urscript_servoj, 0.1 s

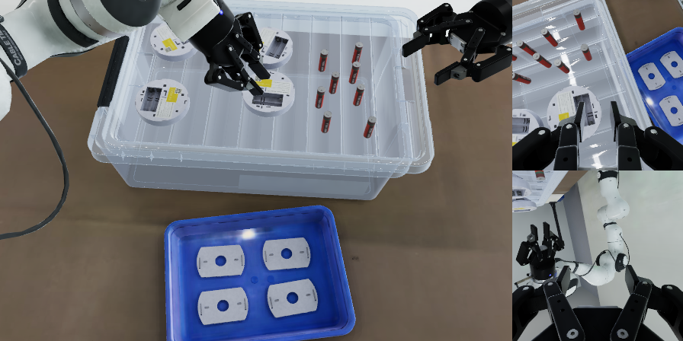R joints -1 19 -4 -90 67 59 71, 498 -187 378, -53 83 -16, -84 -51 17, 70. L joints -11 1 -17 -105 -35 113 97, 513 51 304, -8 -55 -83, -95 30 -11, 31. Camera 1 13 910, 50 4 -87, 7 -100 -1
servoj([-0.0155, 0.3326, -0.0784, -1.5628, 1.1712, 1.0303, 1.2306]) # right
rq_move(51) # right
servoj([-0.1886, 0.0246, -0.2881, -1.8246, -0.6173, 1.9642, 1.6979]) # left
rq_move(165) # left

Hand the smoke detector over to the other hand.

servoj([-0.0155, 0.3326, -0.0784, -1.5628, 1.1723, 1.0303, 1.2306]) # right
servoj([-0.2135, 0.0553, -0.2949, -1.8305, -0.5502, 2.0233, 1.4631]) # left
